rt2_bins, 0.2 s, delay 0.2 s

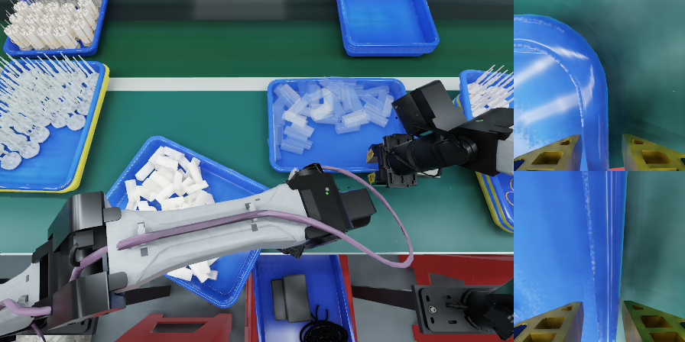R 272 -249 30, 20 19 -96, -98 -2 -21, 26. L 144 -23 24, 11 21 -97, -46 -86 -24, 26. Camera 57 1 565, 36 0 -93, 0 -100 0

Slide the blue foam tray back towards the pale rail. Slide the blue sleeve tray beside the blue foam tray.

0 128 128 128 128 128 128 234 129 128 128 129 128 129 236
